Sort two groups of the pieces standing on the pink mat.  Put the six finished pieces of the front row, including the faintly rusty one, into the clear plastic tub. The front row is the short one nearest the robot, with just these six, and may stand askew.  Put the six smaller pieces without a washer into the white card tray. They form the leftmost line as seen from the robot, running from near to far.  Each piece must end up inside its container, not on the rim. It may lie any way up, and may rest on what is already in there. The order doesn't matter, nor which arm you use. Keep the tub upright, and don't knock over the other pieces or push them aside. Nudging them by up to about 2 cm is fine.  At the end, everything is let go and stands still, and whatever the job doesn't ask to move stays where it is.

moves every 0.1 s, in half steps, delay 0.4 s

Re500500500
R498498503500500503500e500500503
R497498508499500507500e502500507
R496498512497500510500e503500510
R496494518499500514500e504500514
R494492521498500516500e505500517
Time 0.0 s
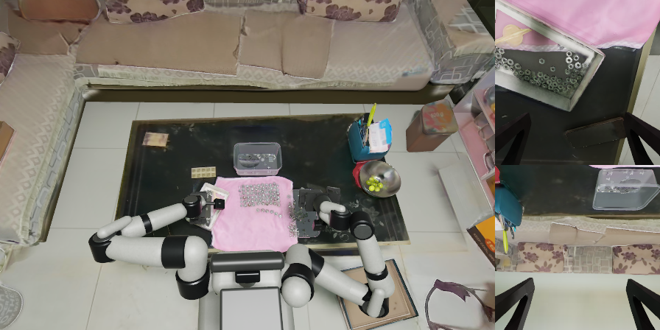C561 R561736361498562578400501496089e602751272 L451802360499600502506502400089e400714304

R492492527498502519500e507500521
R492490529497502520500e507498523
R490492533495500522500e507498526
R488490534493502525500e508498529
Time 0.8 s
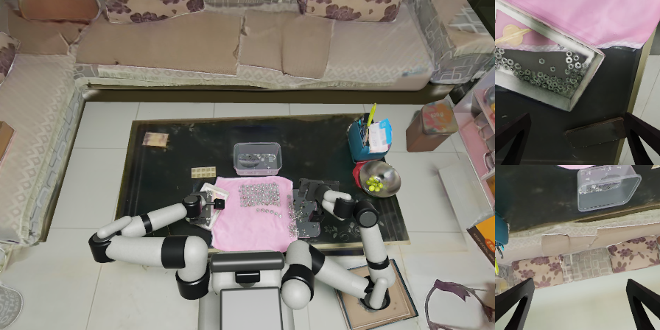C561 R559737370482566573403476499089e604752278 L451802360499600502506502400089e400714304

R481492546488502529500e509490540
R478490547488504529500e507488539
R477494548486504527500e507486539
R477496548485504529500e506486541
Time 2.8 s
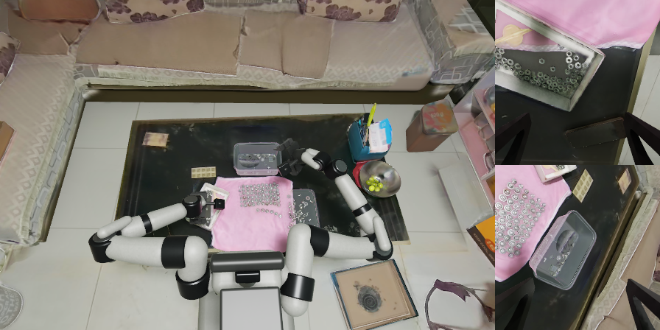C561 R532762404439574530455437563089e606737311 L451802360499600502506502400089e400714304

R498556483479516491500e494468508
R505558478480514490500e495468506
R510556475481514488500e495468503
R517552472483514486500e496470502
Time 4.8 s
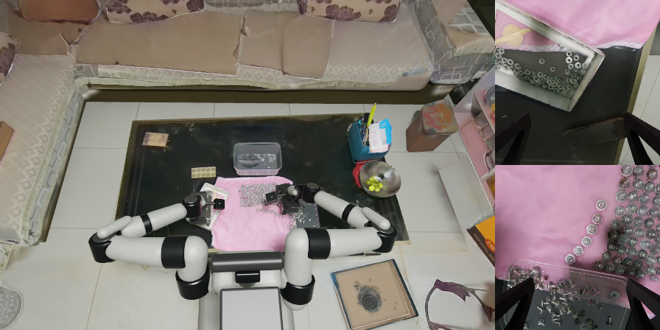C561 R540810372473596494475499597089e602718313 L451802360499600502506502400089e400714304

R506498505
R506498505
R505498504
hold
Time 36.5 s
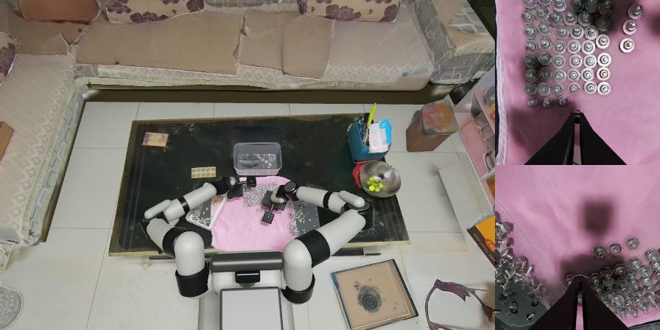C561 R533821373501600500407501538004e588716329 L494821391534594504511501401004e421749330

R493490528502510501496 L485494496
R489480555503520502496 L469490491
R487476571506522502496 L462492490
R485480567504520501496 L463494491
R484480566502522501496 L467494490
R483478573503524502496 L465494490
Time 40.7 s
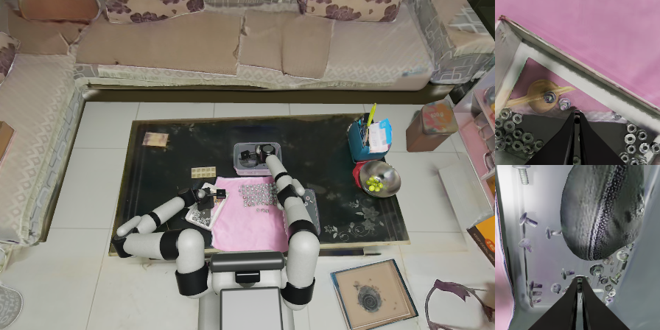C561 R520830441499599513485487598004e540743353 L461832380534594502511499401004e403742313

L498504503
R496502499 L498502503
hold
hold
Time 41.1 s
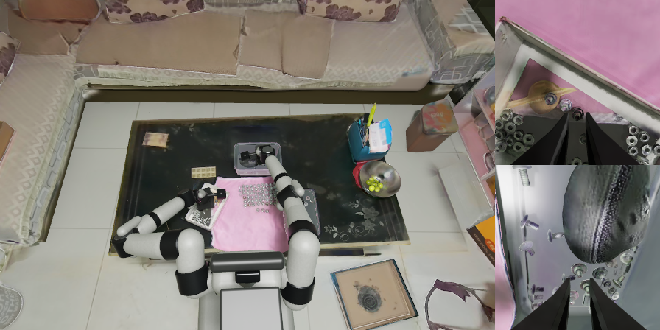C561 R521830441500599513485487598018e540743353 L461832380535594503511499401016e403742313

hold
hold
hold
R500470500498490499500 L502488501500500500505
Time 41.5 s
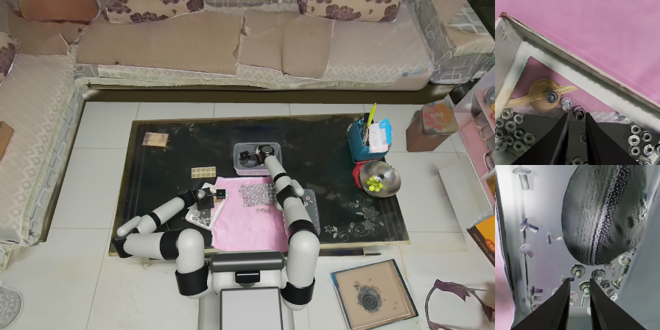C561 R520830441500599513485487598018e540742353 L461832381535594504511500401016e403742313

R500440500498482499500 L502478501500500500505
R507422508500480500500 L503474500
R519416502501480498500 L507470501
R519426476497478498500 L509470502
R519430466495478496500 L512468501
R527452453497480498500 L517472501
R526470439497478498500 L522474505
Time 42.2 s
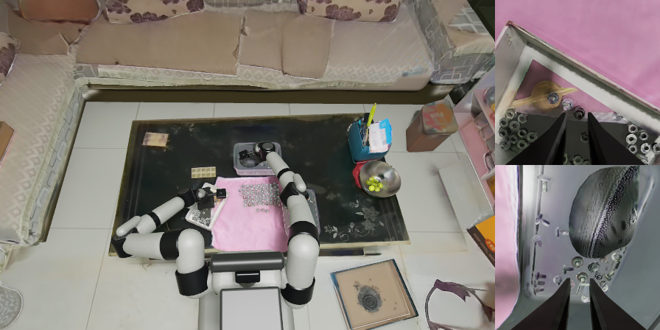C561 R518819440498599513472487595018e546735353 L461829381535594505511501401020e403741313

R523488426497478498500 L526476505
R522494453498488499500 L524480501
R519494456498488499500 L529486502
R515496443498482499500 L532488505
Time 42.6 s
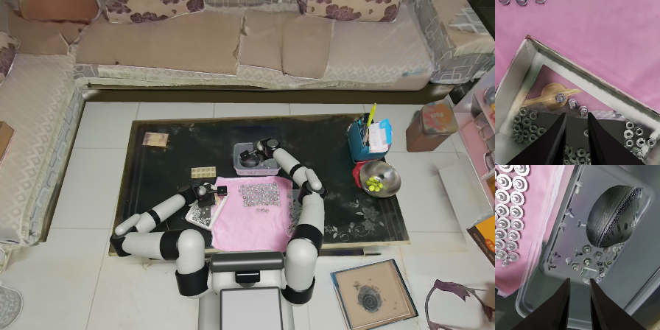C561 R519809430498600510455490589018e559728350 L463825383534594505512501401020e403739314

R514502424497476498500 L540488511
R514502450496486499500 L528490507
R514506453496486499500 L525496507
R510506442497482500500 L530500511
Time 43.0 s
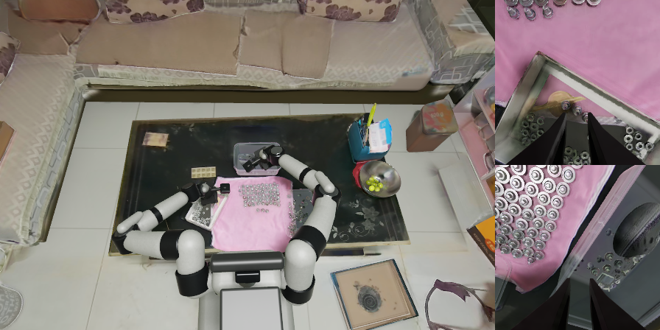C561 R521809419498600509444492583018e569724346 L468822384534594505512501401020e405740316

R511512425496476499500 L539500513
R514510450497484498500 L531496506
R516510454500484497500 L531498506
R511510445501480498500 L535502510
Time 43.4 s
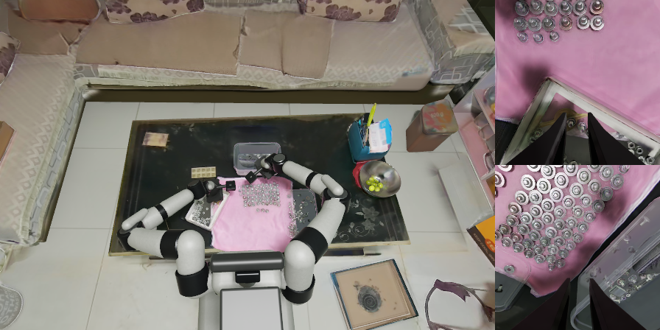C561 R522811408498600506434494575018e575721342 L473821387535594505512501401020e408742319

R511514427497476498500 L546502513
R514512450496484499500 L536498506
R512514453498484499500 L534502509
R511516445498480499500 L539506513
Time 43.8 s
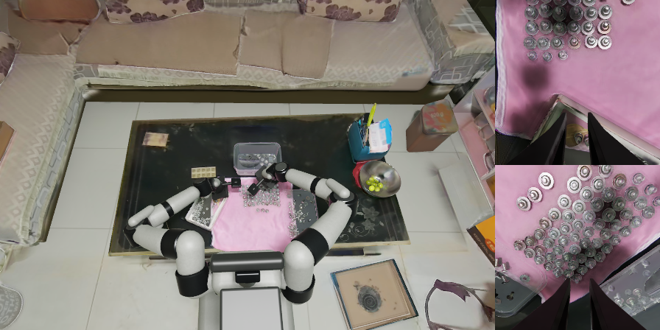C561 R523814397498600505425495566018e579719338 L479821391535594506512501401020e412745323

R509522431496478499500 L549508513
R511516450497484498500 L543502506
R508520473498488499500 L523516503
R504528482498486499500 L511526499
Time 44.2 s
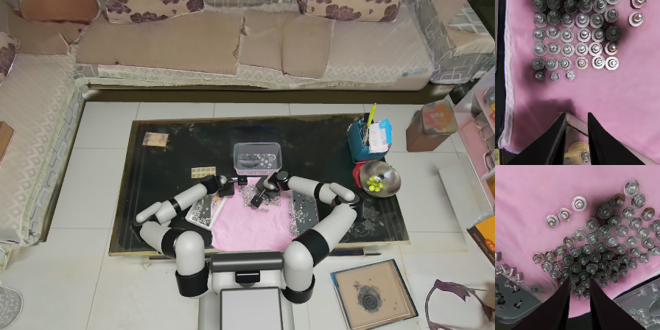C561 R524818386499600503417497555018e582717335 L486822394534594506513501401020e417747328

R504532482496488499500 L508530496
R502530481496490499500 L509526495
R499522489497492500500 L512520494
R501518488497492500500 L505516497
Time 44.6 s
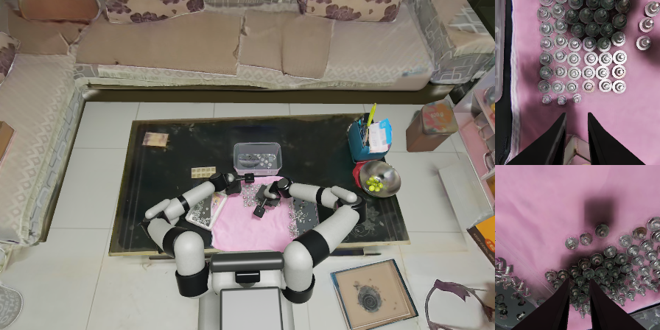C561 R526822379500600503412498547018e583717334 L492823397534594506512502401020e422750331

R501516488498494499500 L505514497
R500514490498494499500 L505512497
R499512492 L505512497
R501510493497494500500 L505512497
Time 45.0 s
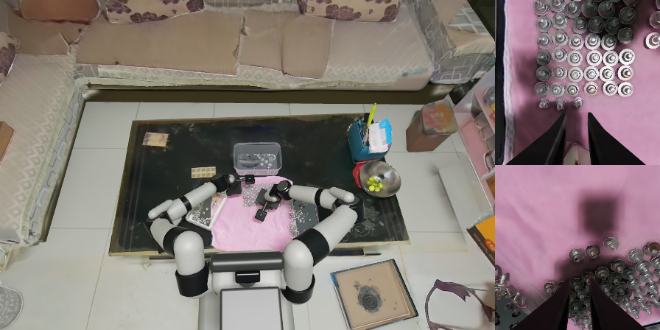C561 R526827377500600501409500542018e583720335 L493827397535594505512501401020e424752331

R500512490497494500500 L504512495
R502510491 L504508495
R501506493 L504506495
R501502496 L502504497
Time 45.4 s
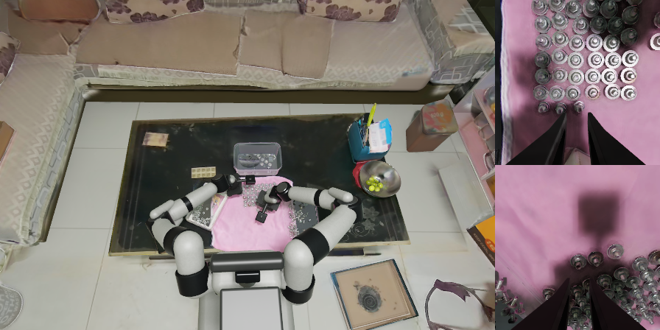C561 R526829376500600501408500540018e582721335 L494829398535594505512501401020e425753332

R501502496 L501504496
R501502496 L501502496
R501502496 L501502496
R501500496
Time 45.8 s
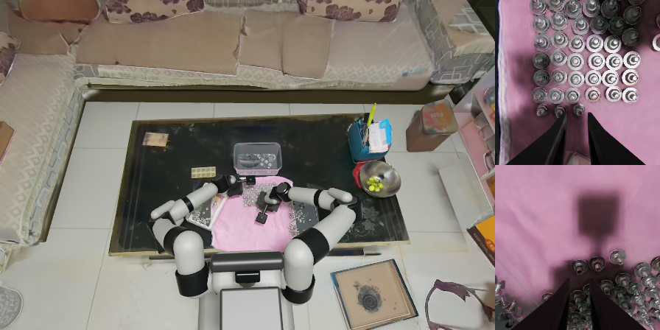C561 R526830376500600500408500539018e582722336 L494829397535594505512501401020e425754332

hold
hold
hold
hold
R500518497 L501518498
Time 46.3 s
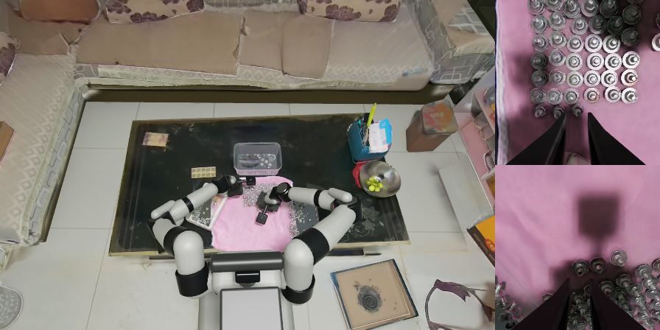C561 R526830375500600500408500538018e582722336 L494830397535594504511501401020e425754332

R500536497 L501536498
R498530496500500500482 L500532497500500500480
R498514496500500500482 L501514496500500500480
R498500503502500501493 L502500501500500500491
R499498504
R499498504
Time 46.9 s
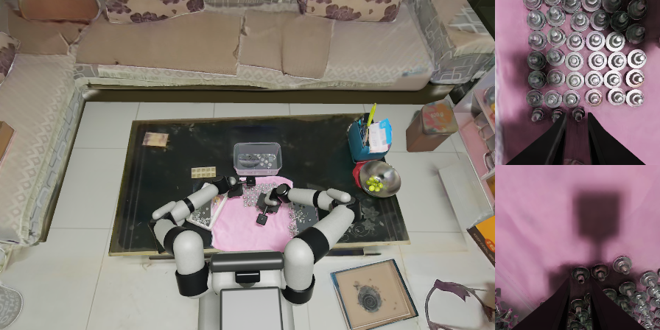C561 R526835374500600499407501537007e582724336 L494835396534594504511500401009e426755332

R501500506
R502470501 L497470498
R503438500 L495440496
R504422501 L497424498
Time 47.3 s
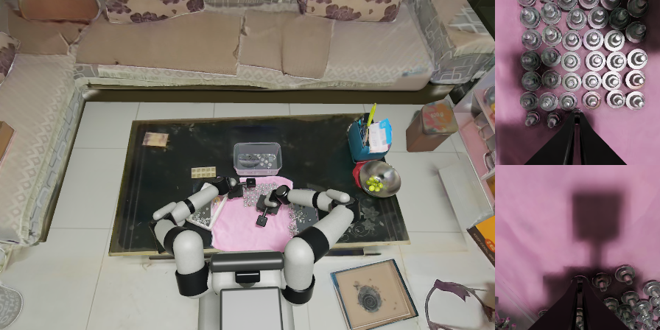C561 R526835374500600499407500537004e582724336 L495834397535594504511501401004e426755331

R510430503 L496426502
R508460499 L496460499
R504484498 L498482499
R502498497 L500494497
